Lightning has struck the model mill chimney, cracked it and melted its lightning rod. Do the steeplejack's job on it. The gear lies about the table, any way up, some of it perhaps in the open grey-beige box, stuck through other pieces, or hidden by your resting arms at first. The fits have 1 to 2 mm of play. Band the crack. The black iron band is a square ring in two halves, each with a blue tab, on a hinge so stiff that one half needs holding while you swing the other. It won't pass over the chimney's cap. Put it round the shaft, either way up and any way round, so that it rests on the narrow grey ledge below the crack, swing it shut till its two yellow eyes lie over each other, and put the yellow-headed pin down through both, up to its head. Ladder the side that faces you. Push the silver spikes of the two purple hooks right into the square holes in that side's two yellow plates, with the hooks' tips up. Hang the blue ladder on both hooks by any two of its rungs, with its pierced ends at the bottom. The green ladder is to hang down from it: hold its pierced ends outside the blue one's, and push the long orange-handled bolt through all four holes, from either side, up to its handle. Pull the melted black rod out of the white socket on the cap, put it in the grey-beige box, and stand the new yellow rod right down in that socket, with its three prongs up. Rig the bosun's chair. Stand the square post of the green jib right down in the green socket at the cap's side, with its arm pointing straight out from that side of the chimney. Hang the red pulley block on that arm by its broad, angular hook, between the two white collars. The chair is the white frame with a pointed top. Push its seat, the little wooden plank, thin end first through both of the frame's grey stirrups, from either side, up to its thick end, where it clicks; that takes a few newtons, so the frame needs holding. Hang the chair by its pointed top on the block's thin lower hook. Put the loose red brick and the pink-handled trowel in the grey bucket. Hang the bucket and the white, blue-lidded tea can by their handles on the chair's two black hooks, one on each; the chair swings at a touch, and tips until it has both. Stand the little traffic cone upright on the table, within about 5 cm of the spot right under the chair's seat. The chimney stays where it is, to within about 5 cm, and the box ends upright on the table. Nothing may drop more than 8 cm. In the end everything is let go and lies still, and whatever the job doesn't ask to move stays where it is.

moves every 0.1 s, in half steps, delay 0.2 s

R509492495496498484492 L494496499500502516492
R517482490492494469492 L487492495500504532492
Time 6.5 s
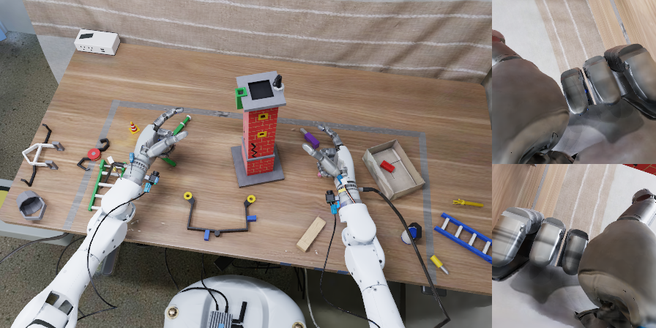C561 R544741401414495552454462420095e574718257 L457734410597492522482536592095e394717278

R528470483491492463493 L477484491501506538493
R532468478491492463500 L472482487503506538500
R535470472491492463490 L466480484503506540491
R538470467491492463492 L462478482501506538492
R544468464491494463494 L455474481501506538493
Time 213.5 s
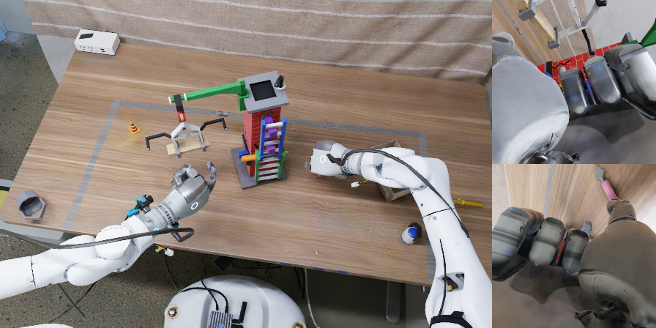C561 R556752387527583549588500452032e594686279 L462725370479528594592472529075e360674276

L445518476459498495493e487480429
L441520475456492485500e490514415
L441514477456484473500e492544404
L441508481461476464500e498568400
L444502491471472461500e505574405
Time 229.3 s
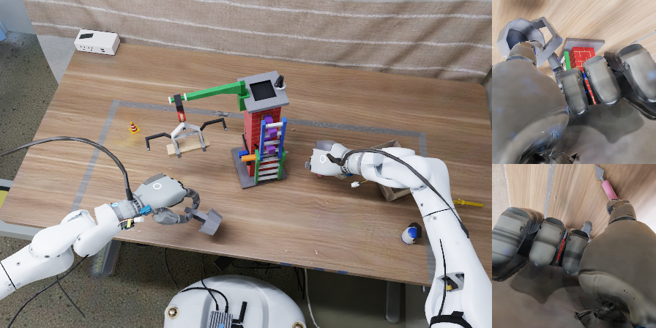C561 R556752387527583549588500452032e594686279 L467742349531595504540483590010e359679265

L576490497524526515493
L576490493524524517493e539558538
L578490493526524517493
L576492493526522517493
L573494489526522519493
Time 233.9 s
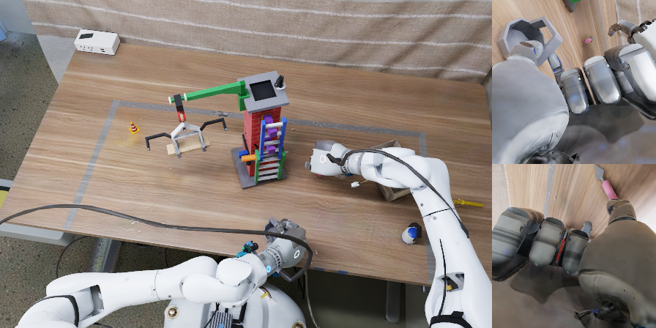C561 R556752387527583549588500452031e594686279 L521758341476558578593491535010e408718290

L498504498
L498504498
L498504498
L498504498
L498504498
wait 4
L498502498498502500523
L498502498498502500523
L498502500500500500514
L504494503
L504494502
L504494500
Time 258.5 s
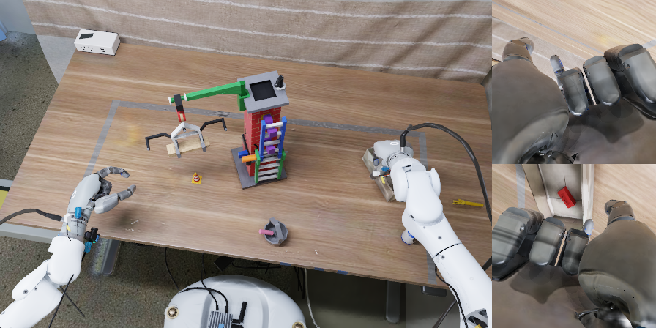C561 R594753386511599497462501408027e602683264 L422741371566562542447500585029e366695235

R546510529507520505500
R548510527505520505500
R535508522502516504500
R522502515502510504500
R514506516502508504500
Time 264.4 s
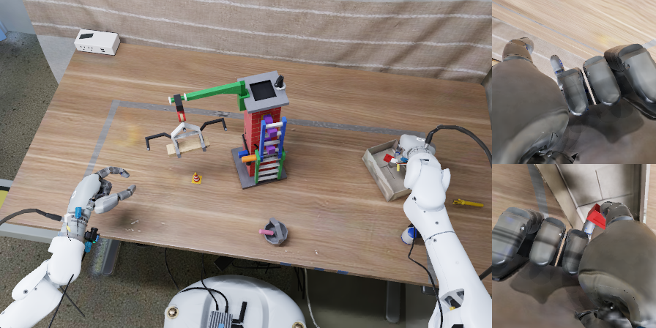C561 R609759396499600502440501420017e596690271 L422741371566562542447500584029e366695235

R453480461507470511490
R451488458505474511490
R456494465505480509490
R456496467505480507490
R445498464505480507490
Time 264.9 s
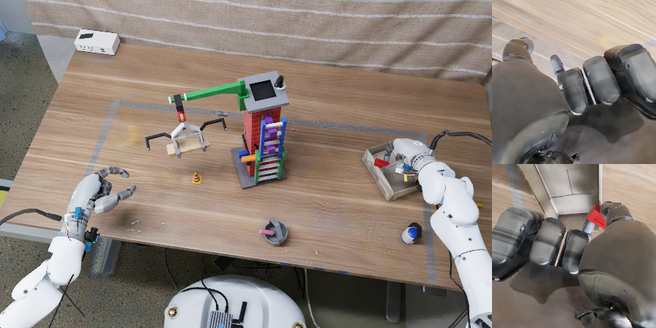C561 R597753388486599505460499408017e602684261 L422741371566562542447500584029e366695235

R441500461505478509490
R439504461505480509490
R441504461503482508490e501510474
R437504461503480508490e497514474
R461500478505488505490
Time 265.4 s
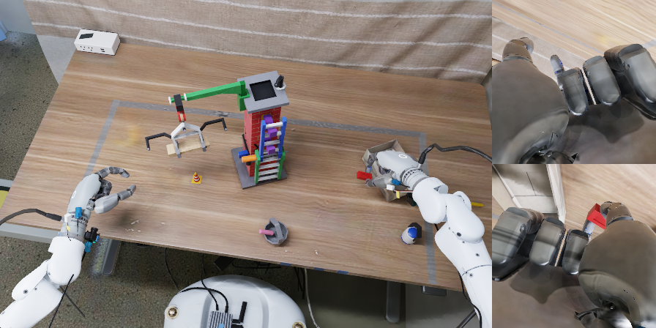C561 R583754379477597505477500403017e604682254 L422741371566562542447500584029e366695235

R463502480505488505490
R449502474505484507490
R437504465505482509490
R461502478503490506490e494516487
R461504478503488506490e492522487
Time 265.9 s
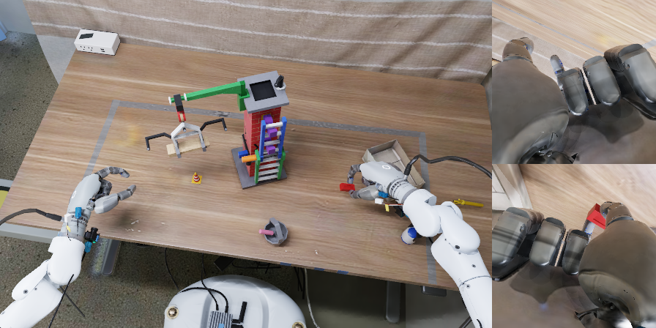C561 R571756371471595504491502400017e604684250 L422741371566562542447500584029e366695235

R447502474505484509490
R438506467505482509490
R465504480503490506490
R459504479503488506490
R447506474505484507490
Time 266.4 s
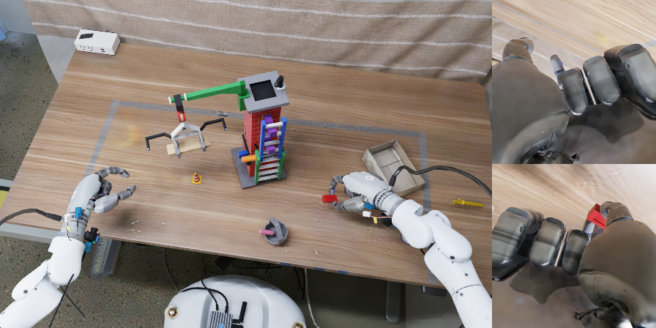C561 R558758363464593502504503400017e602688248 L422741371566562542447500584029e366695235

R433510466505480509490e486530498
R461506478503488508490e488524497
R464502484503488508490
R460502483505484507490
R451502480505482509490
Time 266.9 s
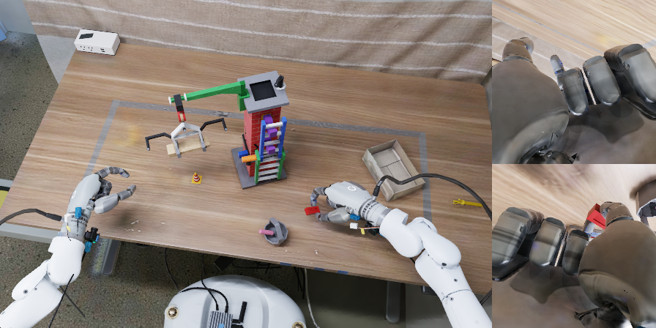C561 R546761357458591499517506402017e600693247 L422741371566562542447500584029e366695235

R464500488505488507490
R473498493505488507490
R475496495505488505490
R480496498503490506490
R484494500503492506490
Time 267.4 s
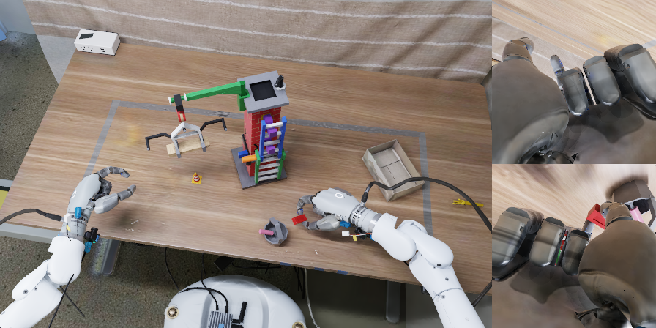C561 R537762352453588495528510405017e598696250 L422741371566562542447500584029e366695235

R488496501502494504490
R488496501504494502490
R488494499504494503490
R488494499502494504490
R492494503
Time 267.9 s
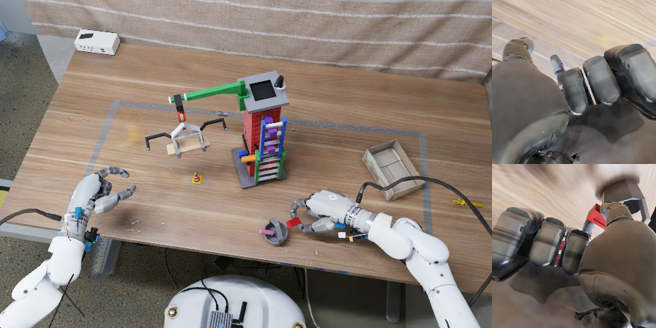C561 R533763350451587493534512407017e596699253 L422741371566562542447500584029e366695235

R497494504
R498494504
R498494504
R498494504
R498494504
R500494504
R500494504
R500496504
hold
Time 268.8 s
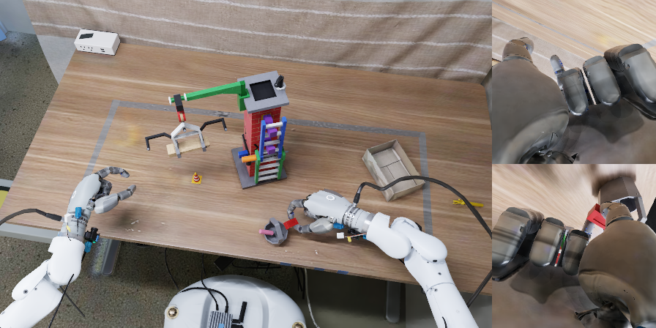C561 R532763349450586492536513408017e595699254 L422741371566562542447500584029e366695235

hold
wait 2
R487502493
R474504487500498502490
R467508480
R472510481
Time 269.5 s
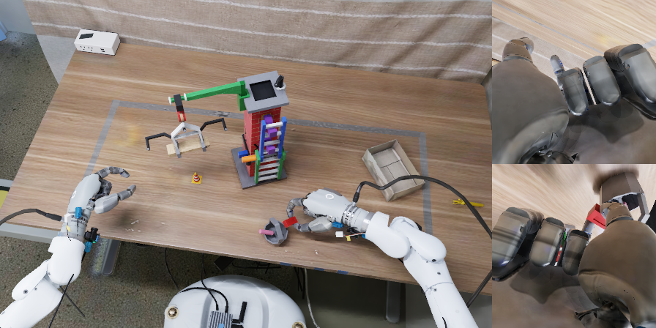C561 R531762350450586493536514408017e595699253 L422741371566562542447500584029e366695235

R476508483
R480506486498500504490
R485508490497500506490
R487510490495498507490
R491512493493498511490
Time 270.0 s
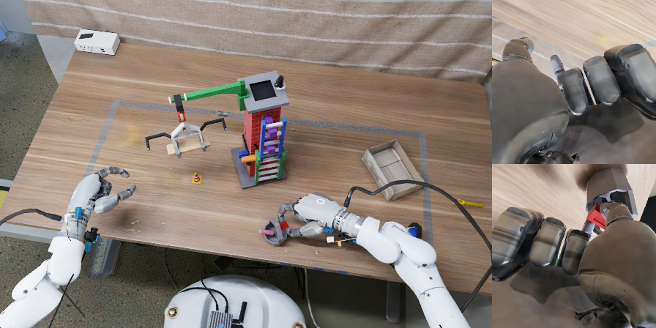C561 R525763347448585493537514408017e594701252 L422741371566562542447500584029e366695235

R496510497492500515490
R498512498490502515490
R498514498490500515490
R498510498495500511490
R500508500
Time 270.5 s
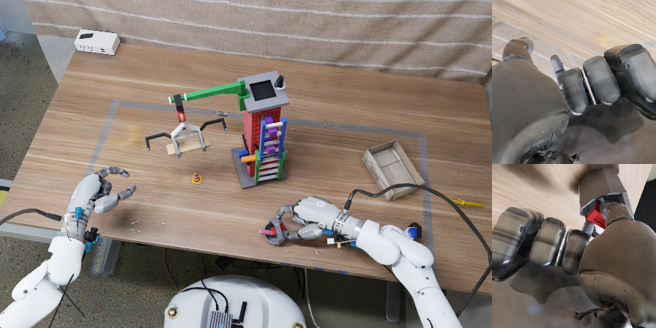C561 R523765346437577487535513407017e591704255 L422741371566562542447500584030e366695235

hold
hold
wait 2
R500502498498498500514
R500500498500498500513
R500498500500500500510
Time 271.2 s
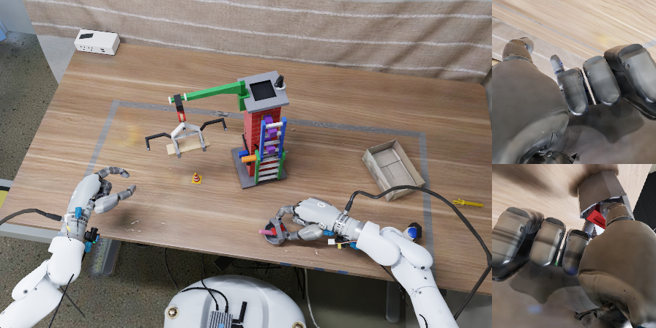C561 R523766346436576486535513407017e590705257 L422741371566562542447500584030e366695235

R500500500
hold
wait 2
R504494502505500489500
R506490503510500479500
R517480508511500476500
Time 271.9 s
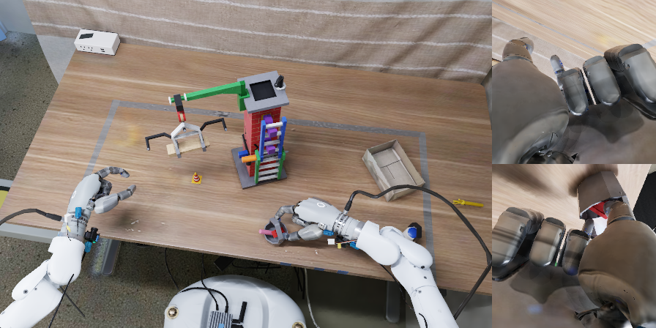C561 R523766346437577486535512407024e590705257 L422741371566562542447500584030e366695235

R523480509510498481500
R544482517507498489500
R559482525503498496500
R545488525
R519464494513494488500
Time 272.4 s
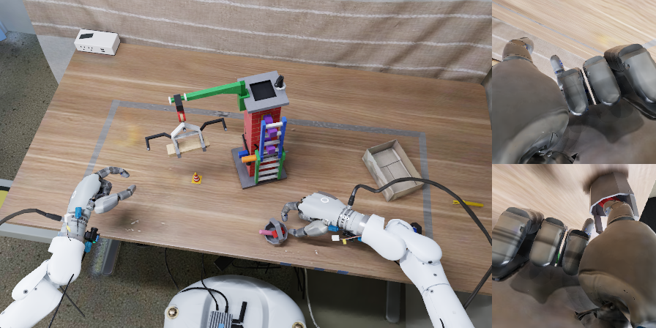C561 R532762349449586491538514409024e596698252 L422741371566562542447500584030e366695235

R501438458522486479500
R496412454527480475500
R493410459527480473500
R489400475527480475500
R488396483525480475500e520444479
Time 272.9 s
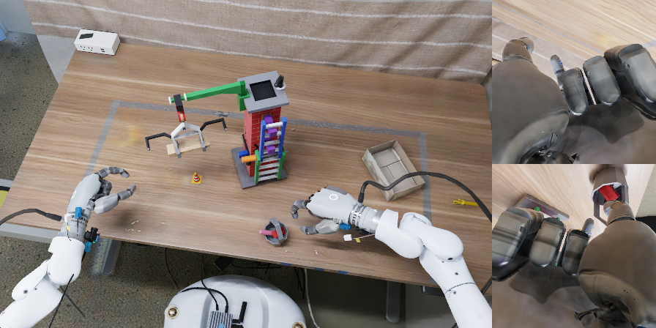C561 R534749344462593501549521415024e602688248 L422741371566562542447500584030e366695235

R486390500527480475500e509466493
R485384512527480475500
R483378526529480474500
R482374538531480474500e500496548
R482376549529482476500e492514569
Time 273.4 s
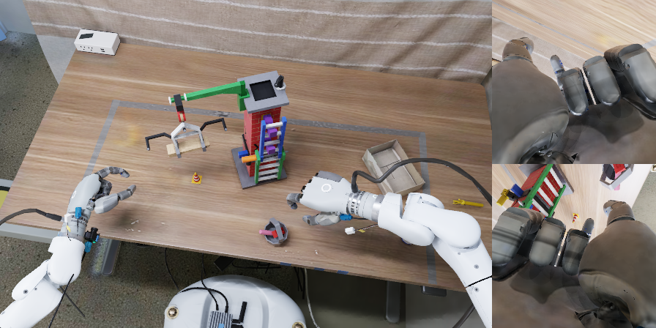C561 R531720344485597519569524432024e606675249 L422741371566562542447500584030e366695235

R475374559530480478500
R474376568532480478500
R475376576534480478500
R476386582531480476500
R474392588531480476500
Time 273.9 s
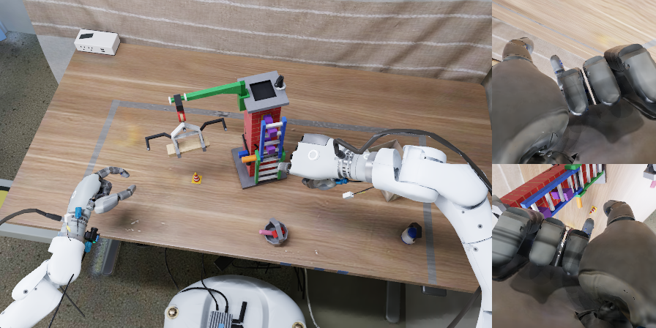C561 R528697355499593537583522448024e604674265 L422741371566562542447500584030e366695235

R473404592529480476500
R473416594529480476500
R476436585526484479500
R477452573520486483500
R478466565518486486500
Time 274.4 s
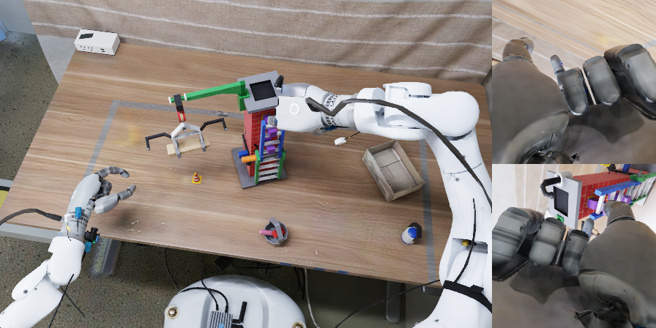C561 R523675379512578562594511468024e592665293 L422741371566562542447500584030e366695235

R482478536511490493500
R483484530507492495500e488470516
R493492539511494491500e490468513
R494494537509494489500
R489494529507492493500
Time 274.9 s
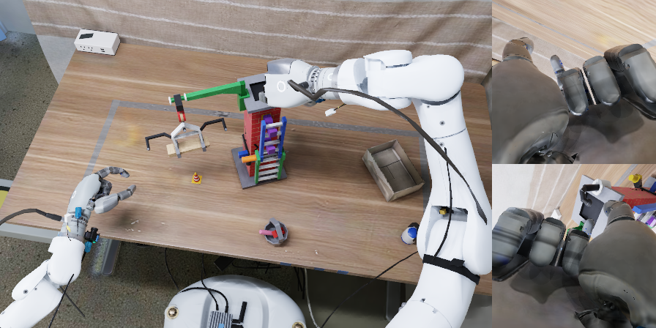C561 R520671391514569571597505477024e584659303 L422741371566562542447500584030e366695235

R489494524507494495500
R494494517505496495500
R492498513503496496500
R495498511
R495498511504498498500e509474495
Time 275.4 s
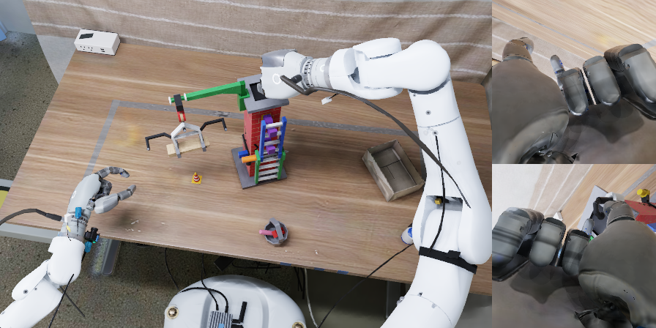C561 R519671397514565575598501481024e582655305 L422741371566562542447500584030e366695235

R496500515504496498500e513472492
R502502514503498494500
R499500508
R498498504
Re509486493
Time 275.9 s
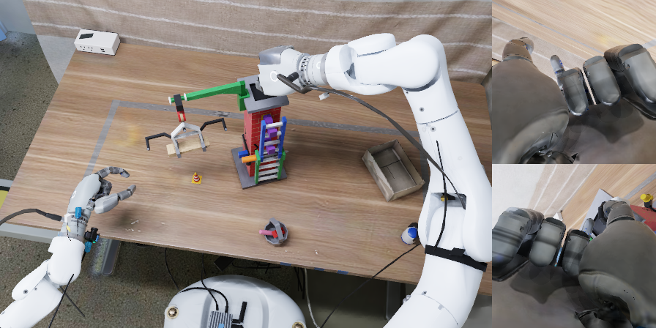C561 R518671400514563576599499483024e583651305 L422741371566562542447500584030e366695235

Re509488493
hold
hold
hold
hold
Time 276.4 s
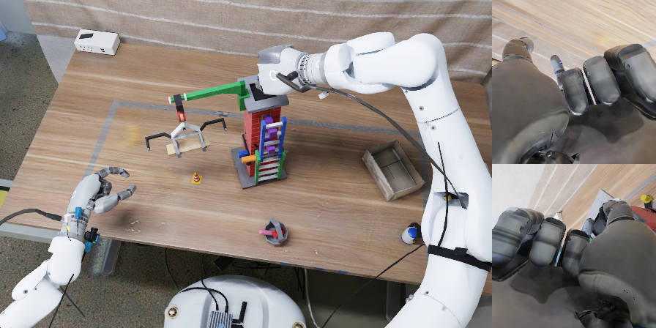C561 R518671400514563577599499483024e583649304 L422741371566562542447500584030e366695235

hold
hold
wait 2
R501514508502502500500
R504528514502504500500
R505536511500504500500
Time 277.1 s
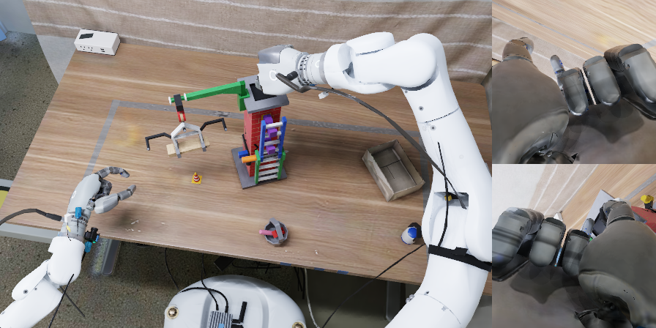C561 R518671401515562577598499483024e584649304 L422741371566562542447500584030e366695235

R503532510498504500500e515492488
R500520504e515480488
R508516503
R505512505
R503516506
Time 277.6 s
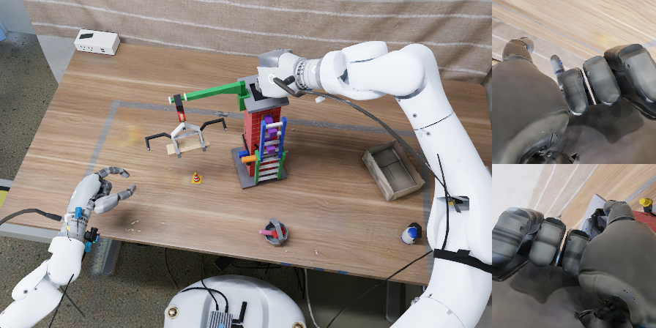C561 R519677403517562577598499480024e585649303 L422741371566562542447500584030e366695235

R501518506e505492495
R501520506e507490493
R504512503
R502506504
R502504502500502500474
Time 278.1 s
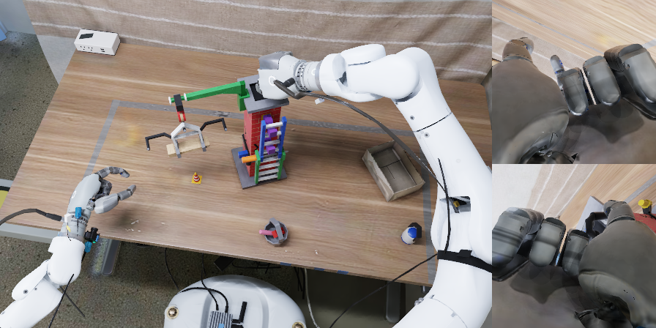C561 R519680405517562577598499480024e586648302 L422741371566562542447500584030e366695235

R500502502500502500474
R500502500500500500495
R502502500500500500495
R502502500500500500495
hold
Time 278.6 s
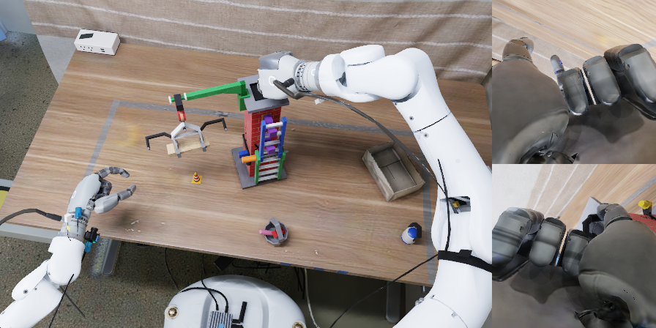C561 R519680405517562577598499479008e586648302 L422741371566562542447500584030e366695235

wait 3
R500480500
R500458500
R520442498498506502495
R538436497499512506495
R564460498497518508495e529472470
R574482495495522513495e538484461
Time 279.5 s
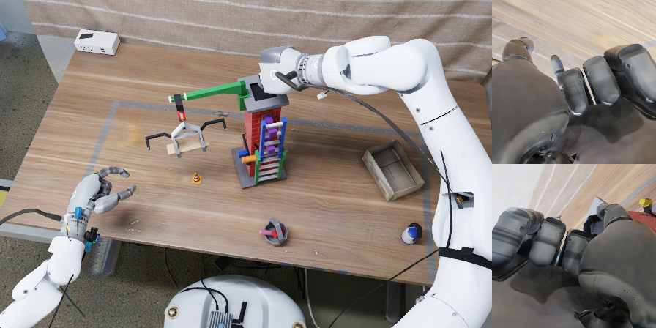C561 R521674404518564575597500477008e586645302 L422741371566562542447500584030e366695235

R584496496495524511495
R556500495497514506495
R550508494497514506495
R557514491495518511495
R574518493493522513495
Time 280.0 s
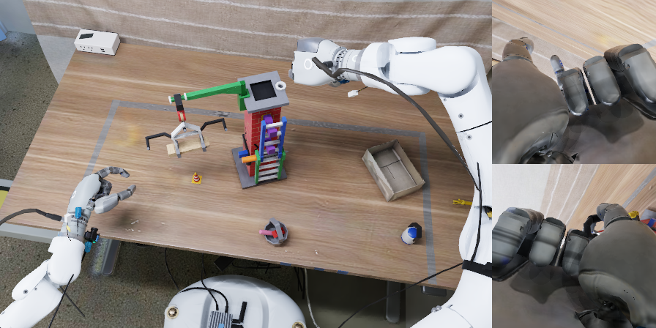C561 R537671402523568569592507462008e593643294 L422741371566562542447500584030e366695235

R552514496495516509495
R548518496495514509495
R554526494495518511495
R568534494493522511495
R548526494495514509495
